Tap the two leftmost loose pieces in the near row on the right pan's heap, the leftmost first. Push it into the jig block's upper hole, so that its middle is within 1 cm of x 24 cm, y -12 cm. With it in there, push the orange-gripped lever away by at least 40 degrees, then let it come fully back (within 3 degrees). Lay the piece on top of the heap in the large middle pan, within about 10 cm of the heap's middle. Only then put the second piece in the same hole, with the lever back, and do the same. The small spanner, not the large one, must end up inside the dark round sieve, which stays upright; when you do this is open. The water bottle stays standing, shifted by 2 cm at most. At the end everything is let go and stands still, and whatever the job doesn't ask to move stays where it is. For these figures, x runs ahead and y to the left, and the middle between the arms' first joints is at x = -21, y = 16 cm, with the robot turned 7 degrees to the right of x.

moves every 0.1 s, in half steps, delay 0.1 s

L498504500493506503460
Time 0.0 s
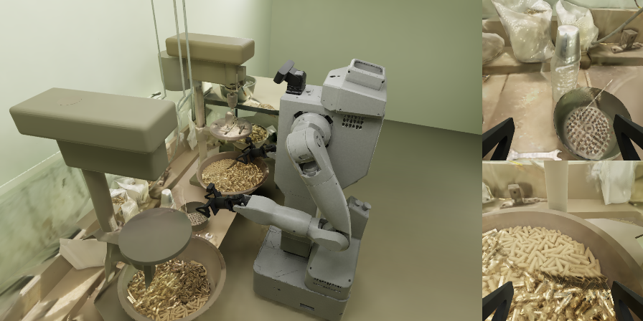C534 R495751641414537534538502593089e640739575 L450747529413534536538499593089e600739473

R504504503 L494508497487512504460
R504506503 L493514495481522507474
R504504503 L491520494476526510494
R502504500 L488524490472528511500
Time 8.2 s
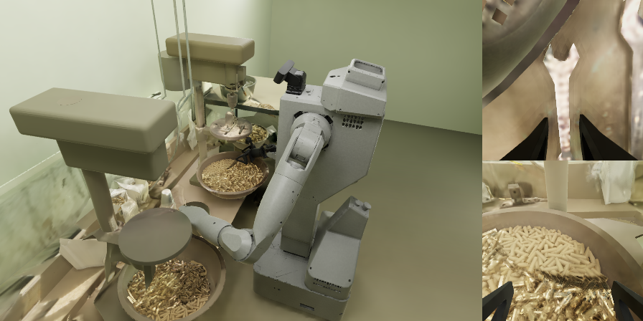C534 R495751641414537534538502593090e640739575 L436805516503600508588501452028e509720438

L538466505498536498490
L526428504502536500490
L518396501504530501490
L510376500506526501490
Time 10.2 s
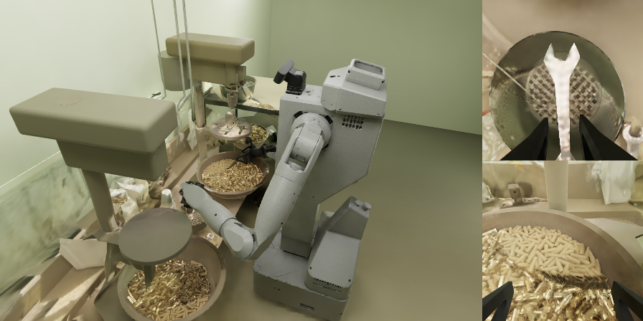C534 R495751641414537534538502593090e640739575 L439775551503591542594512468028e509725447

L487490514504492501490
L485488514506492501490
L489490516506494499490
L491492515504492499490
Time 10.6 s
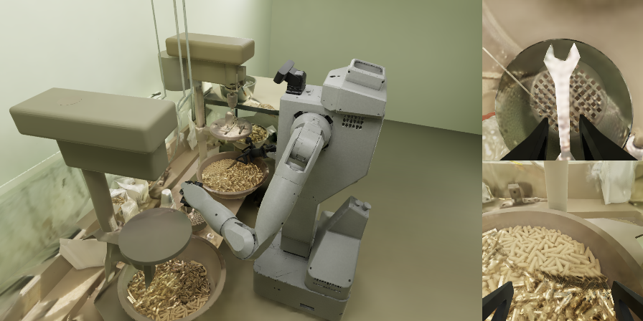C534 R495751641414537534538502593090e640739575 L438775554501590544595513473028e510727449

L490490512504492501490
L491488506
L492488501
L492488499
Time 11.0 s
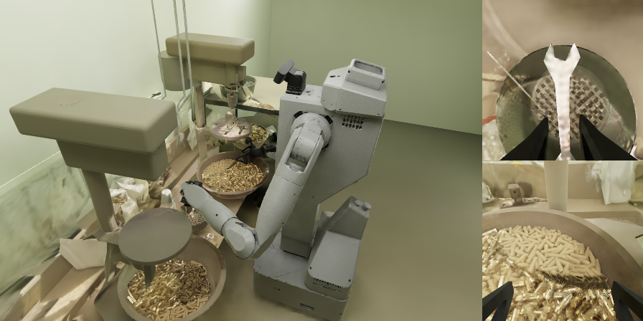C534 R495751641414537534538502593090e640739575 L437776555500589545596512476028e511728450

L492486499
L494490499
L498494502
hold
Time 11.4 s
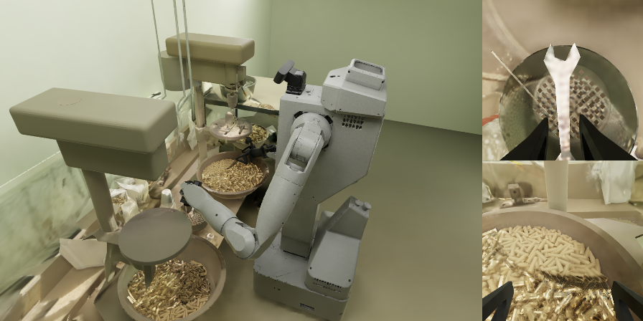C534 R495751641414537534538502593090e640739575 L437775555499589546596513477028e511728451

hold
L498518500
L496538501
L496560501
L499564504
L505552505
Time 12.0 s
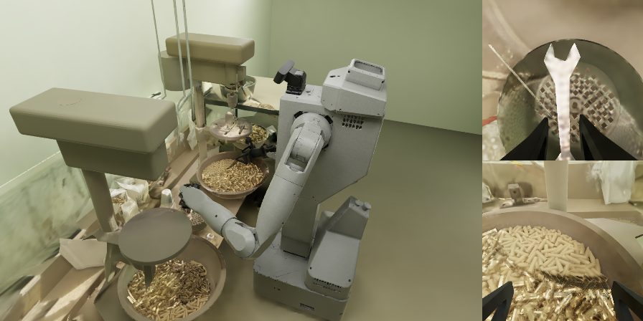C534 R495751641414537534538502593090e640739575 L434781555498589547596514477028e511729452

L506542503499500496490
L502534502
L501532504
L500526502
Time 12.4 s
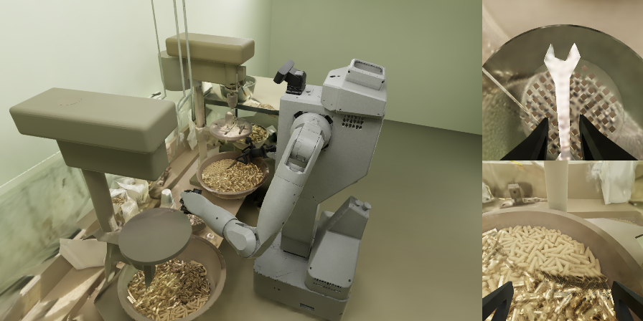C534 R495751641414537534538502593090e640739575 L435790555500589546597511478028e513731455

L504524503
L502520502
L502518502
L502518500
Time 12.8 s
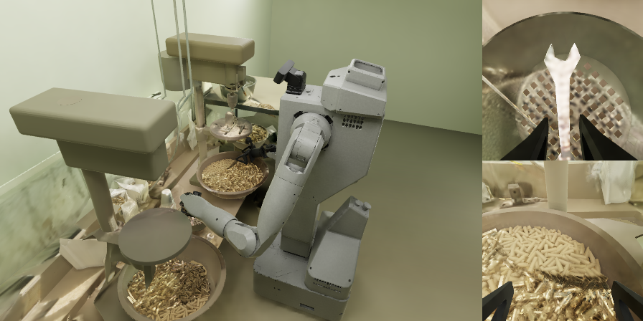C534 R495751641414537534538502593090e640739575 L435794555500589546597511478028e513732456

L502518500
L504516503
L504510503
L504506503
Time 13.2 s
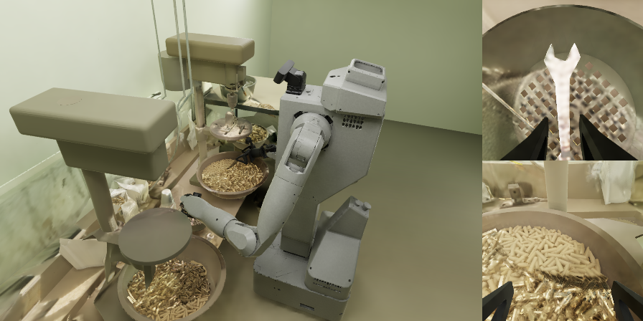C534 R495751641414537534538502593090e640739575 L435796555500589546597511478028e513732457

L502502500500500502514
L502504500500500502511
L502502500500500500510
hold
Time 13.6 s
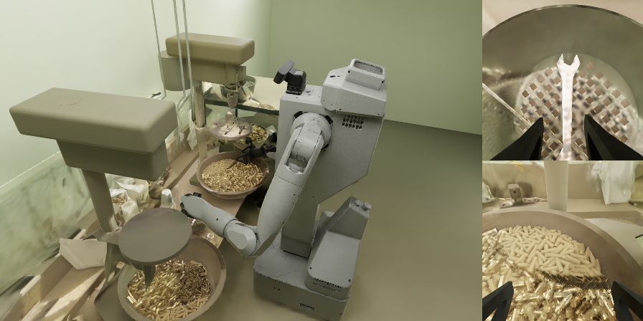C534 R495751641414537534538502593090e640739575 L434796556499589546597512478037e513732457

hold
hold
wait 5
L500482502
L500464502
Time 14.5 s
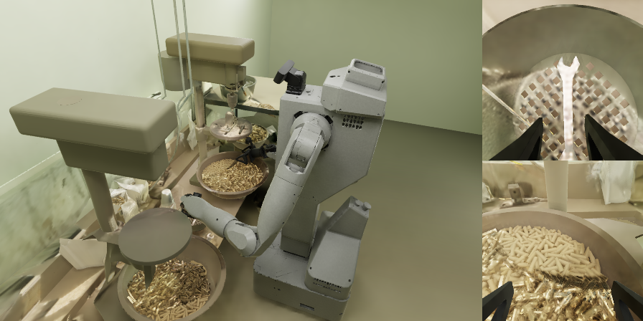C534 R495751641414537534538502593090e640739575 L435796556499589546597512478038e513732457

L498434502
L494414497
L489400494
L487396496
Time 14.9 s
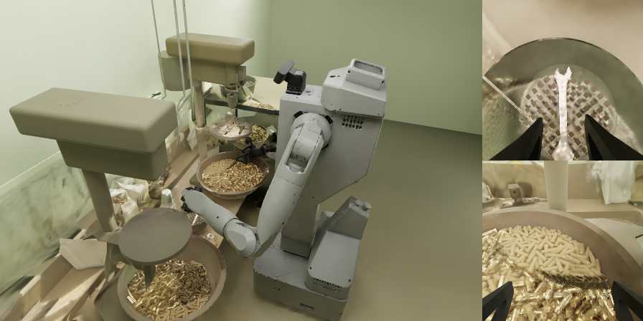C534 R495751641414537534538502593090e640739575 L437782557501589546597511477038e512730454

L486414498
L488436498
L494468497
L494488497
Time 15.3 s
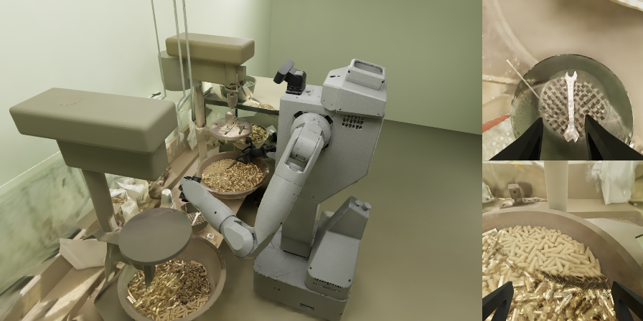C534 R495751641414537534538502593090e640739575 L436769557499589546597512477038e509727451

L496498497
L496498497
L496498497
L496498497
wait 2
R520498503500498498460
R539498507499496496460
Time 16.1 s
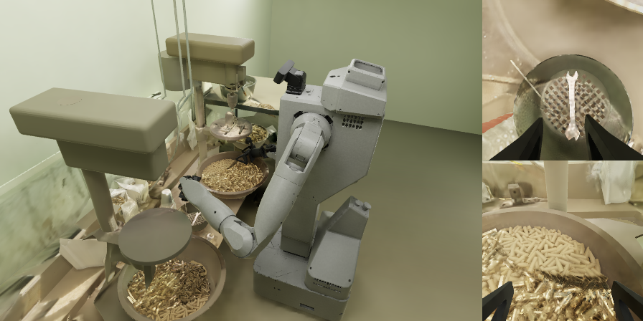C534 R496751641414537534537502593074e642738576 L435768557499589546597513477038e508727451

R563500511499494492460
R575504511500492490467
R572504508499492492483
R568496516497492491500
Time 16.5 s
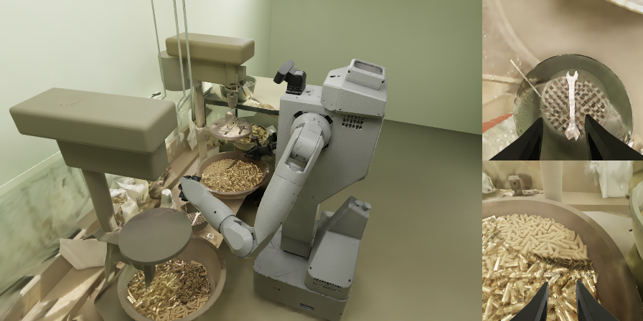C534 R507751643414541531534501594022e650734578 L435768557499589546597513477038e508727451

R567488524498490489500
R562482529500492490500
R552468542500492490500
R547454557498492489500
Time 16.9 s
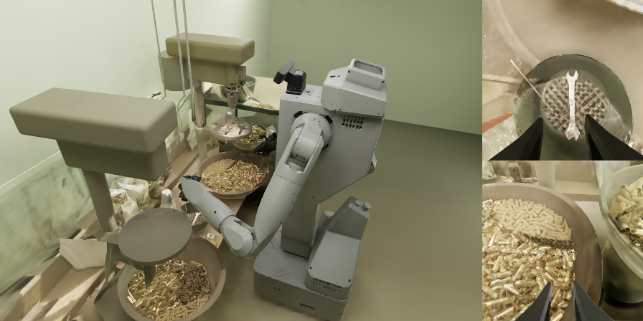C534 R520748649416547525529500596020e661728584 L435768557499589546597513477038e508727451

R536438575500492490500
R525434576500492490500
R517438576498492489500
R514440580500492490500
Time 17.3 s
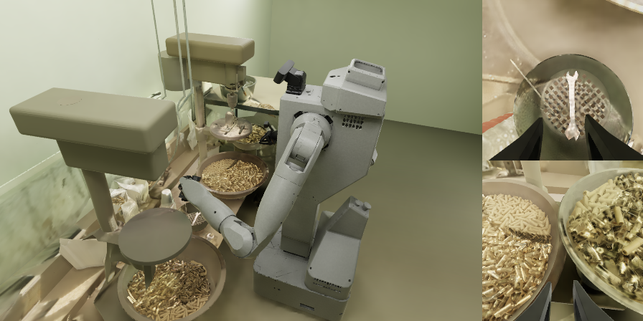C534 R529736665419556519524501597020e664725599 L435768557499589546597513477038e508727451

R506462570501492492500
R501486555501494494500
R499500538499496494500
R500498533499496496500
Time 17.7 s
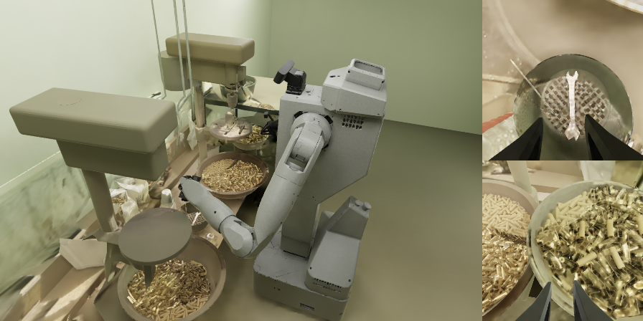C534 R530731676421559516520499598020e664724613 L435768557499589546597513477038e508727451

R500496524
R499496520500498498500e507482540
R497498516498498498500e508480538
R499500516
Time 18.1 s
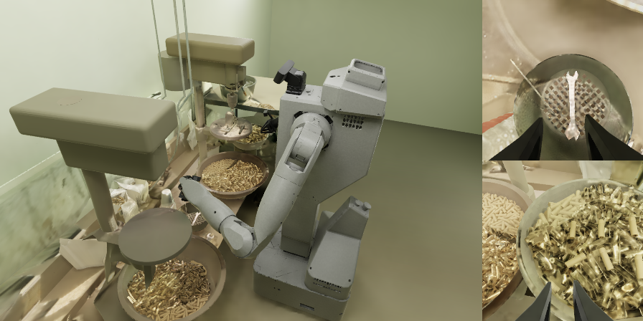C534 R529731680422560514518501598020e663722619 L435768557499589546597513478038e508727451

R501500516501498496500
R501500516
R499500516
R500498512500498498500e508482526
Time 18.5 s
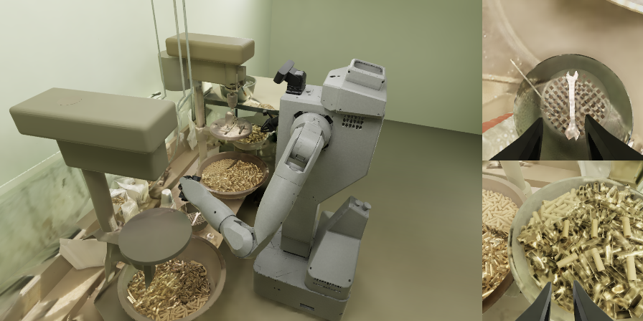C534 R530731684423562514517500599020e664720624 L435768557499589546597513478038e508727451

Re509484520
hold
hold
hold
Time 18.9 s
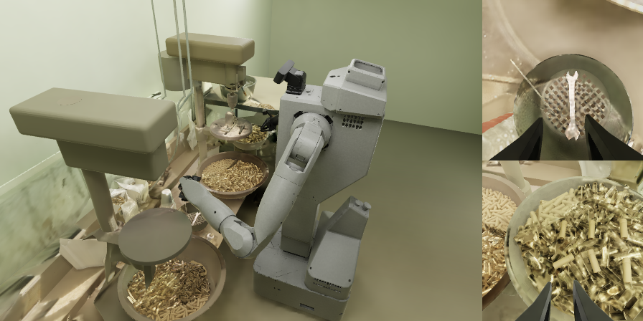C534 R529731685423563512516500599020e665718627 L435768557499589546597513478038e508727451

hold
R496502499497508495500
R492504499495514491500
R481502493492520486500
R475500492491524484500e508442595
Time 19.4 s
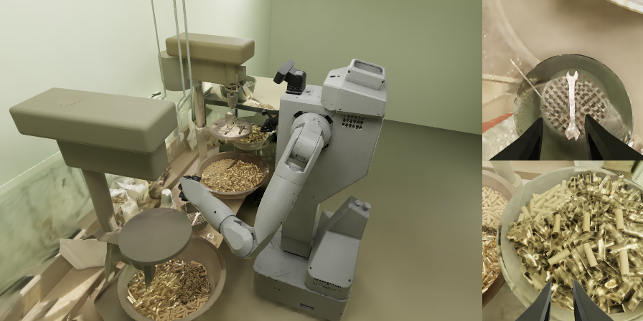C534 R529732685428566518527503596020e663718630 L435768557499589546597513478038e508727451

R479504492492524476500e512414630
R479506492493526472500e494412637
R478514488489530470500e471428629
R478518488487532467500e451450615
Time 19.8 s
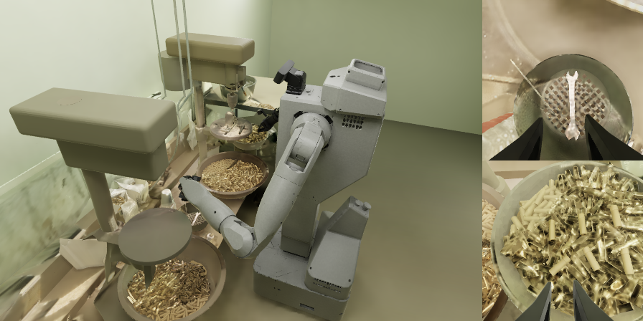C534 R526733685436573524539504592020e663711642 L435768557499589546597513478038e508727451

R480520497489532470512e442466599
R480518500490528474512e442468589
R483516505494524479507e451464583
R486510510495516483500e461458572
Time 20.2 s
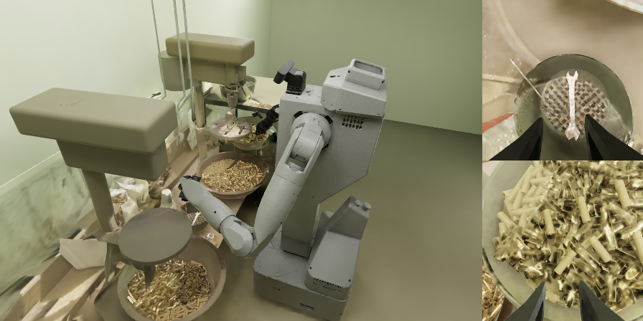C534 R524737683453584528555503584031e657705655 L435768557499589546597513478038e508727451

R486502512499510492500
R490504512501510494500
R491512503497508493500e480386592
R497510504497504491500e482378590
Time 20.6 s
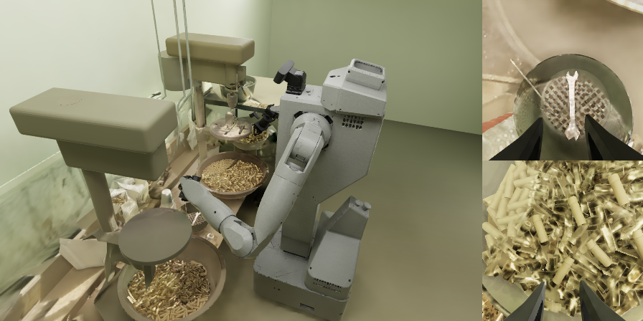C534 R522739685460587529562502578031e651698665 L435768557499589546597513478038e508727451

R497502508501502494500e484408566
R499502504e489446539
hold
R502504498
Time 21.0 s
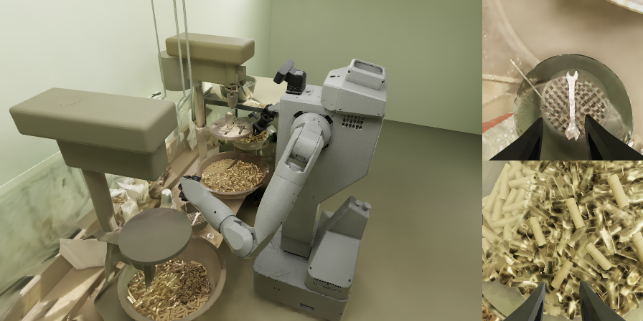C534 R521739686463588531563500577031e649684676 L435768557499589546597513478038e508727451

R500504498
hold
hold
hold
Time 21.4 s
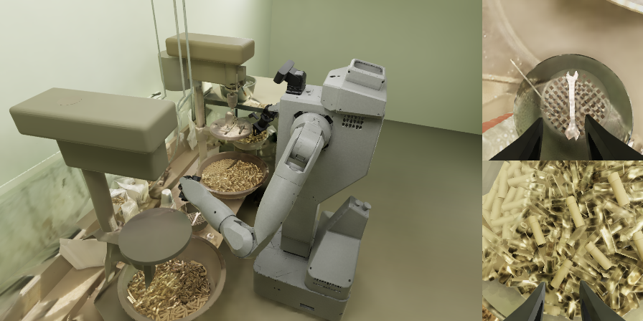C534 R521740686463588530563500577031e649684676 L435768557499589546597513478038e508727451

hold
R495508503
R491516505
R490512508e482450533
R488502510e479440539
